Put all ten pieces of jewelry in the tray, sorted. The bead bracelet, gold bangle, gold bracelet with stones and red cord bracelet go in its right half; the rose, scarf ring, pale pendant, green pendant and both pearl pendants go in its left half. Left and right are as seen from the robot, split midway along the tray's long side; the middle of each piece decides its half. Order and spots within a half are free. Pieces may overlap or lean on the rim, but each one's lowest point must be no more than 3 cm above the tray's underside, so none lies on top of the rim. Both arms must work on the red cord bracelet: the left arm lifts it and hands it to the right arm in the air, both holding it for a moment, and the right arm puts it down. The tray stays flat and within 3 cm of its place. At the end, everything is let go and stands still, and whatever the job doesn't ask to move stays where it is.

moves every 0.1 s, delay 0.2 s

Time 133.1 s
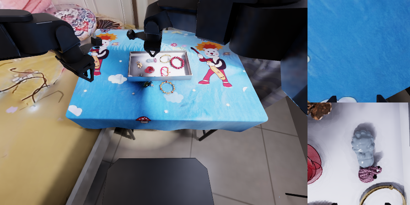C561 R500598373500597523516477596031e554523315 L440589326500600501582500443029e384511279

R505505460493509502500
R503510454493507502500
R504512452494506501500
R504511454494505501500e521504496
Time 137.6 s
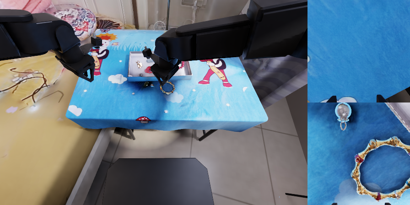C561 R511602333500600501565500576031e578523312 L440589326500600501582500443029e384511279

R501528492
R502522498
R502519499
R502517498
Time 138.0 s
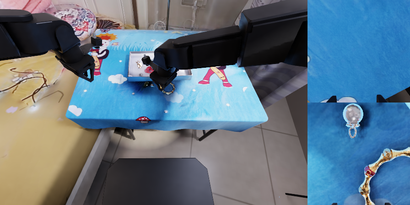C561 R510609330500600500565500576031e577526312 L440589326500600501582500443029e384511279

R502515497
R502514497
R502515498
R502514497
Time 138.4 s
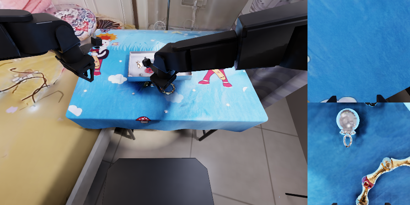C561 R510612331500600500565500576031e576528312 L440589326500600501582500443029e384511279

R501513497
R501512497
R502511497499500500494
R502511496499500500494
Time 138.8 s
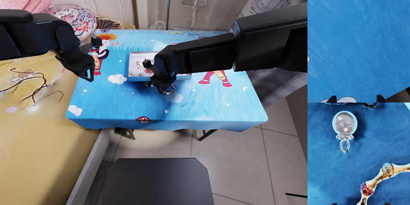C561 R510614331500600500565500576031e576529312 L440589326500600501582500443029e384511279

R502509497499501500489
R502508496499501499489
R502508496498501499489
R502508496498500500491
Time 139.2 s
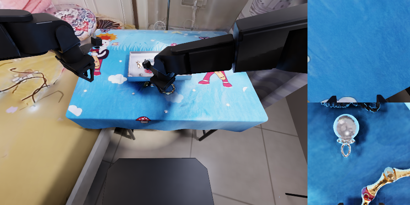C561 R510615331500600501565500576020e576530312 L440589326500600501582500443029e384511279

R501508497499501500493
R502508497499501500495
R502508496498501500495
R502508496498501500495
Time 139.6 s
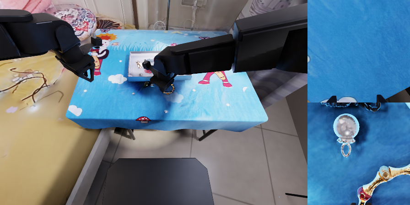C561 R510615331500600501565499576006e576530312 L440589326500600501582500443029e384511279

R503508496
R503508496
R503509496
R503509496
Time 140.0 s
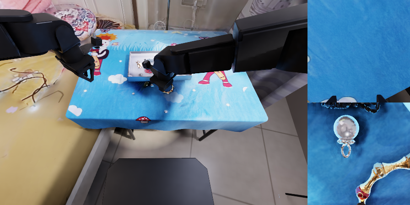C561 R510615331500600501565500576000e576530312 L440589326500600501582500443029e384511279

R503509496
R503509496498501500504
R503509496
R503508496
R503508497
R503508497
R503508497
R503508497
R503508497
R503508497499501499530
R503508497499501499530
R503508496498501499524
R503507497499501500505
hold
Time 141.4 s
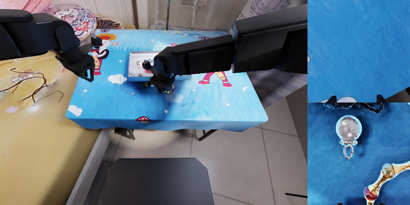C561 R510616330500600499565500576028e575530312 L440589326500600501582500443029e384511279

R502501500
hold
R501496500
R500492500
R500479501
R500467503
R500460505
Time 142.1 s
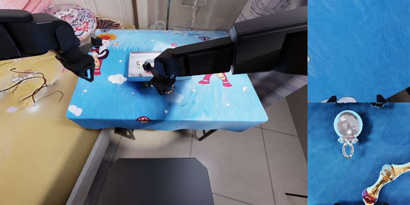C561 R511616329502600498565500576028e576529312 L440589326500600501582500443029e384511279

R498456512503500502500
R499467510
R499477508
R500486504
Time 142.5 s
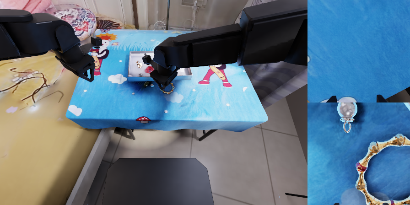C561 R511606331502600499565500576028e577525312 L440589326500600501582500443029e384511279

R500488504
R500489504
R500489504
R500489504
R500489504
R500489504
R500492503
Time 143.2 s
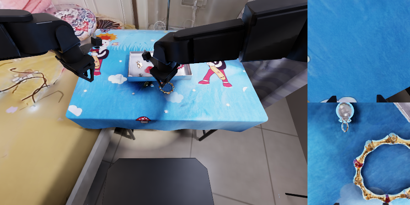C561 R511604332502600499566500575028e577523312 L440589326500600501582500443029e384511279

R500497500
hold
hold
hold
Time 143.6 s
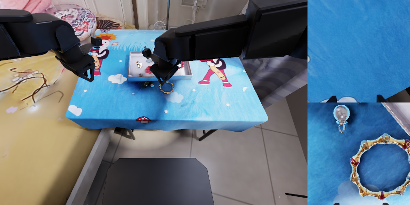C561 R511602333501600500565500576028e578522312 L440589326500600501582500443029e384511279

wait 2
R500502498500495500500
R501504497500491500500
R503506498500492499500
R505507499501491499500
R506509498501490498500
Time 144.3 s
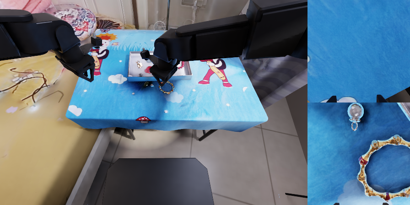C561 R510602331499600498558502581028e578522312 L440589326500600501582500443029e384511279

R507509499500491498500
R505509500501491498500
R506509502501492498500e497496501
R506509501501494498500
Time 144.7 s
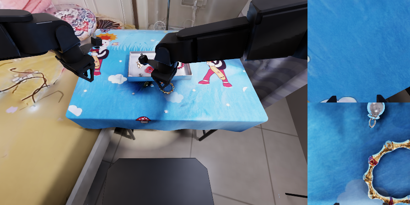C561 R510604329499600498545502589028e579521312 L440589326500600501582500443029e384511279

R506508505501496498500
R504509505501497499500
R504509506
R504511504
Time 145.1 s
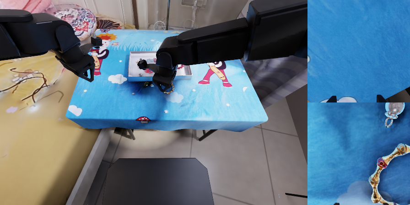C561 R510606328498600498537502593028e578521312 L440589326500600501582500443029e384511279

R504513503
R504514502
R504514502
R503516500
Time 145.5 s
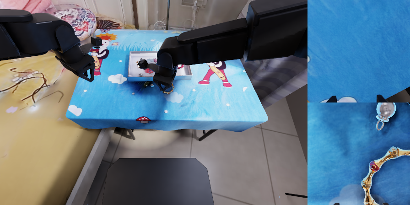C561 R511607329498600500537501593028e578521312 L440589326500600501582500443029e384511279

R503517499
R503519498
R502519498
R502518498
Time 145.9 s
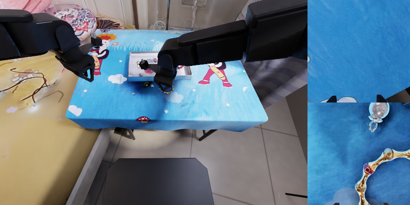C561 R511609330498600500537500593028e578522312 L440589326500600501582500443029e384511279

R501517498
R500516498
R500516497
R500516497
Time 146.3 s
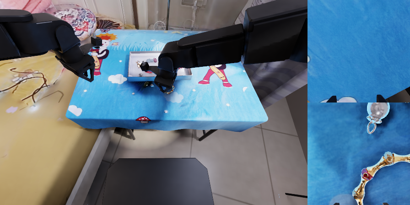C561 R512611330499600500538500593028e578524312 L440589326500600501582500443029e384511279

R500516497
R500516497
R501515497
R501515497
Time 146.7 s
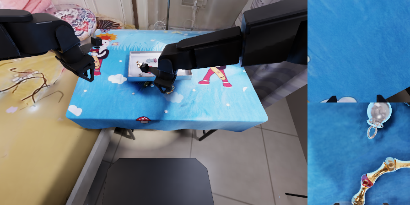C561 R512613330499600500538500593028e577525312 L440589326500600501582500443029e384511279

R501516497
R500514497
R500513496
R500511497
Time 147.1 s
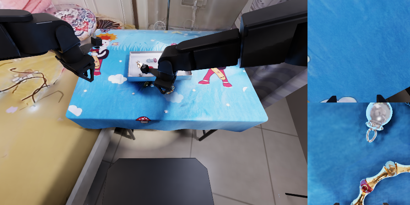C561 R512615330499600500538500593028e577526312 L440589326500600501582500443029e384511279

R500511497
R500511497
R500511497
R500510497
R500511497
R500508497
R501506499
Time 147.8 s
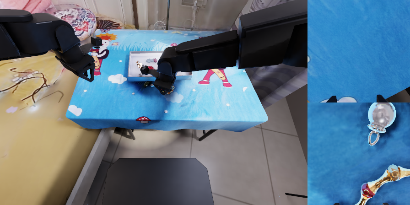C561 R512616330499600500538500593028e576526312 L440589326500600501582500443029e384511279

R501506499
R501506499
R501506499
R501506499
R500505498
R500500500
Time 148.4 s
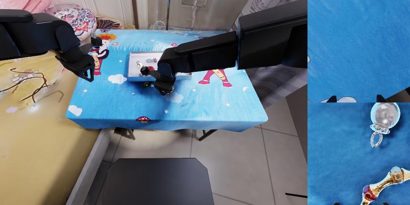C561 R512616330499600500538500593028e576527312 L440589326500600501582500443029e384511279

hold
R500499500
R500498501
hold
R500498501500500500494
R500498501501500500494
R500498500500500500489
R499498500500500500489
R499498500500500500489
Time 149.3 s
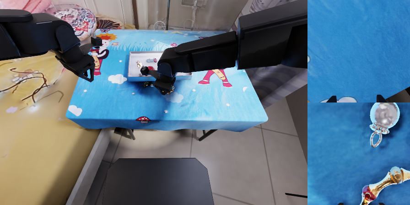C561 R512616330500600500538500593022e576527312 L440589326500600501582500443029e384511279

R499498500500500500492
R499498500500500500494
R500498500500500500495
R499498500500500500495
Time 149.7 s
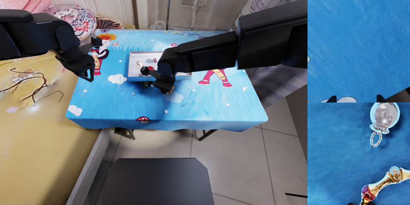C561 R512616330500600500538500593010e576527312 L440589326500600501582500443029e384511279

R499498500500500500504
hold
hold
hold
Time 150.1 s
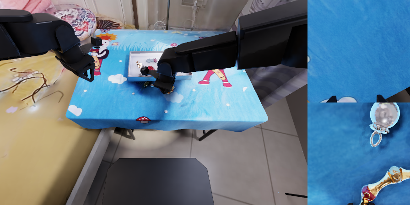C561 R512616330500600500538500593010e576527312 L440589326500600501582500443029e384511279

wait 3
R499493500
R499488500
R500476500
R500463501
R499459507504503503500
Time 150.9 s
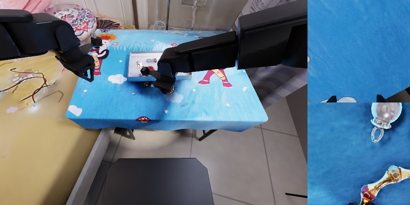C561 R513615329502600498538501593010e577525312 L440589326500600501582500443029e384511279

R503464511505507504500
R509474512505510504500
R510478516506513504500
R512481524506514505500
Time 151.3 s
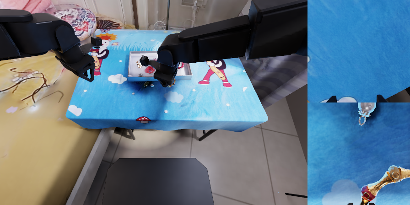C561 R513604332499600503545498589010e580520312 L440589326500600501582500443029e384511279

R514484528506514505500
R518489535507515504500e517504494
R521492540507514504500e515506494
R519496535505513503500
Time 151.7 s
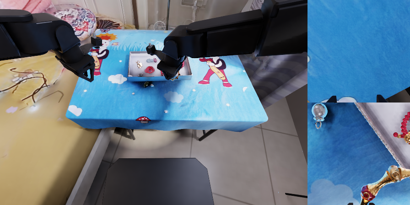C561 R516599340495599511560494580010e584519310 L440589326500600501582500443029e384511279

R521507528503514502500
R518509528504515504500
R518513527505516504500
R520516525505517503500
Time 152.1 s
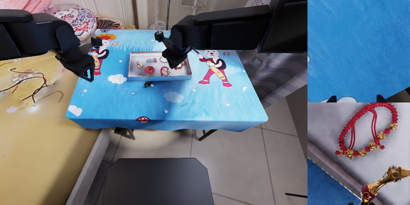C561 R520598352493598520572491569010e587520309 L440589326500600501582500443029e384511279

R516522516503513502500
R511523510501508502500
R507516505500504501500e503517497
R506514504e503515497
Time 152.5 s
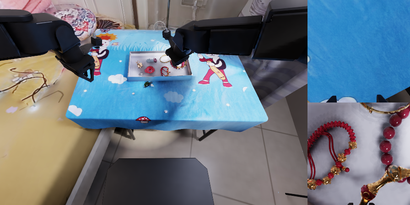C561 R525604359493596526582491556010e587526309 L440589326500600501582500443029e384511279

R504514502
R504515502
R503513501
R502511501
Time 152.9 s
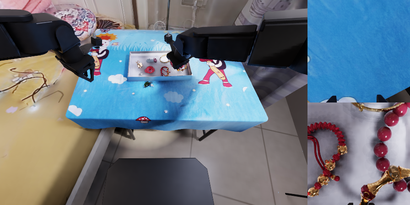C561 R526609360493596526583491554010e587530308 L440589326500600501582500443029e384511279

R502509500
R502510500
R502511500
R502512500
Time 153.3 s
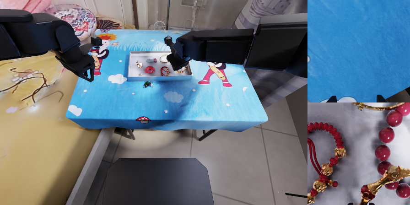C561 R526611360493596527584491554010e587532308 L440589326500600501582500443029e384511279

R503509500500501500514
R503506500500501500513
R502504500500501500510
R503504499
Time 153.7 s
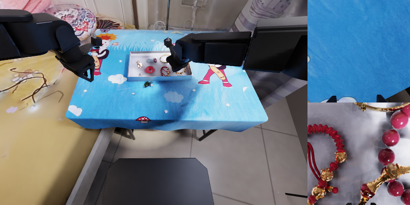C561 R525613360492596527584491554021e586533308 L440589326500600501582500443029e384511279

R503504499
R502505499
R503505499
R503505499
R502504499
R503504499
R503505499
R503504499
R503505499
R502504499
R503504499
R503504499
R503505499
R503505499
R503504499
R503504499
R503504499
R503505499
R503505499
R502504499
R503502500
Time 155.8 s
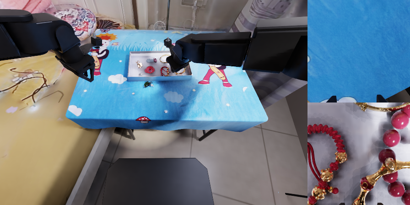C561 R525613360492596527584492554021e586533308 L440589326500600501582500443029e384511279

R503502500
R503502500
R503502500
R503502500
R503502500
R501502500
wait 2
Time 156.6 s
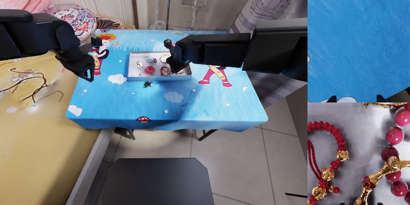C561 R526614360492596526584492554021e586534308 L440589326500600501582500443029e384511279

R502500501
R502500501
R501494500
R500489500
R498475500500499500511
R499462501500499500511
R495454503502497501507
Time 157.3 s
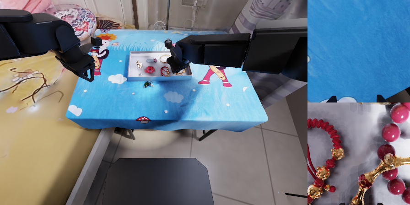C561 R527614359494597525584491553023e587533308 L440589326500600501582500443029e384511279

R492454505502496501500
R487464497500493500500
R482470492499491499500e497485502
R475474487499490498500e491488504
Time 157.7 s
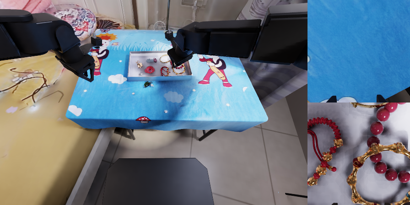C561 R526602359496597524582490556031e588527309 L440589326500600501582500443029e384511279

R469477486500490498500
R460481481499489499500
R457484480500489499500
R467488483500492499500
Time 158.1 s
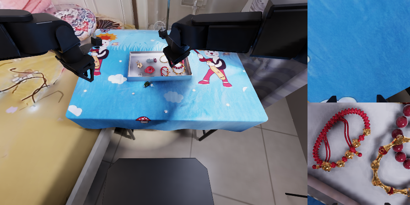C561 R518597354497598519576490564031e585524310 L440589326500600501582500443029e384511279

R471491484500492498500
R475493485500492498500
R475493486500492498500
R480493490500494499500
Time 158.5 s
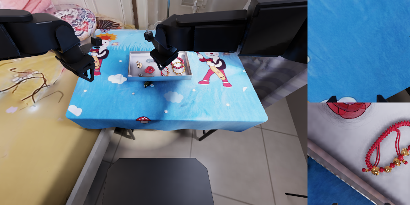C561 R508597348497599516571491570031e578524312 L440589326500600501582500443029e384511279

R485495492500495498500
R488497493500495498500e487488503
R488498494500494498500e486487503
R490495496501495498500
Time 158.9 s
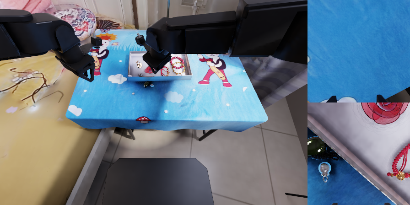C561 R503598344498599514567490574031e573524313 L440589326500600501582500443029e384511279

R491494498501496499500
R494495499
R495497500
R496499501501497499500
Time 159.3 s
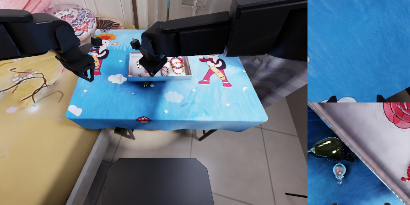C561 R500599341499599514563490577031e569523314 L440589326500600501582500443029e384511279

R496502501500497498500e491492502
R497501500e492492501
R498496502
R499491505
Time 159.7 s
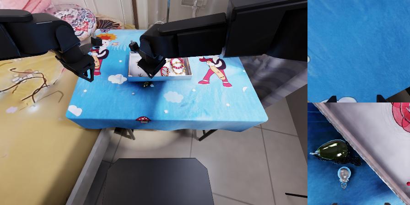C561 R499601341499599513561490578031e568523314 L440589326500600501582500443029e384511279

R499491505
R499491505
R499491505
R499491505
R499491505
R499491504
R499494503
R499498500
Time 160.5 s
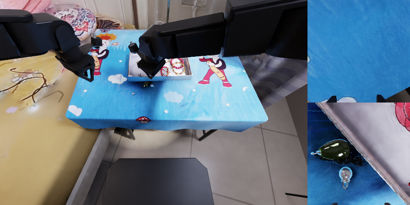C561 R499600342500599514561489579031e567522314 L440589326500600501582500443029e384511279

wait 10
R499502498
R499505497
R499505496
R500507495
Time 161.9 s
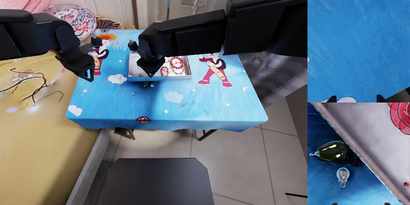C561 R499599342500599514560489579031e567521314 L440589326500600501582500443029e384511279

R500509494
R500509493
R500509493
R499512492
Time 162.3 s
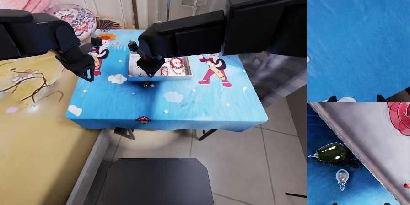C561 R499600342500599515561488578031e567521314 L440589326500600501582500443029e384511279

R499512491
R499515490
R499516491
R499515491
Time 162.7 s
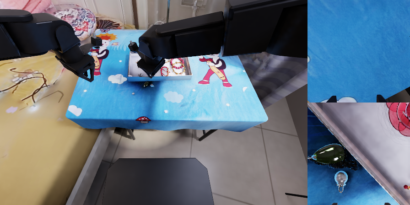C561 R499601342500599515561488578031e566522314 L440589326500600501582500443029e384511279

R499514492
R499515493
R500515493
R501517494
